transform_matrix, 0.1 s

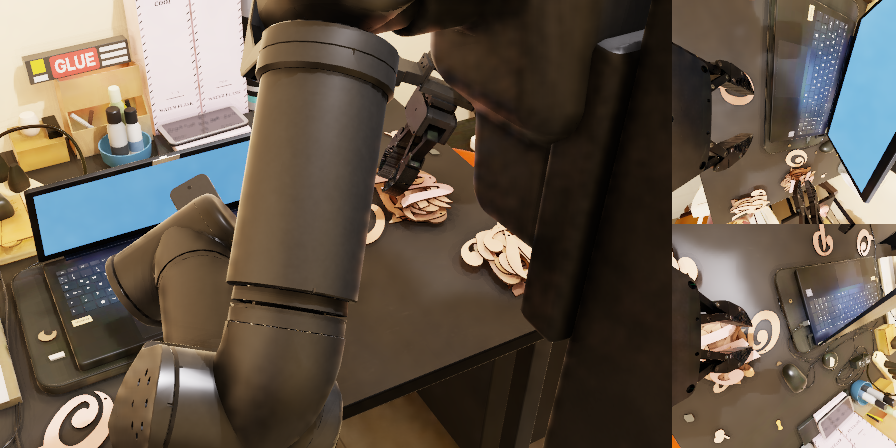R 459 -104 76, 19 39 -90, 93 -36 5, 38. L 268 198 83, 48 -33 -82, -6 -94 34, 76. Camera -487 483 838, 70 -37 -61, -46 -89 0
right matrix: 0.303 0.933 0.194 0.459 0.849 -0.357 0.390 -0.104 0.433 0.046 -0.900 0.076; gripper: 0.038
left matrix: 0.877 -0.062 0.476 0.268 0.112 -0.938 -0.327 0.198 0.467 0.340 -0.816 0.083; gripper: 0.076

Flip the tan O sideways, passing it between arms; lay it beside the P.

right matrix: 0.415 0.874 0.254 0.446 0.770 -0.486 0.414 -0.067 0.485 0.024 -0.874 0.077; gripper: 0.039
left matrix: 0.893 -0.038 0.449 0.274 0.190 -0.872 -0.451 0.203 0.408 0.487 -0.772 0.101; gripper: 0.105
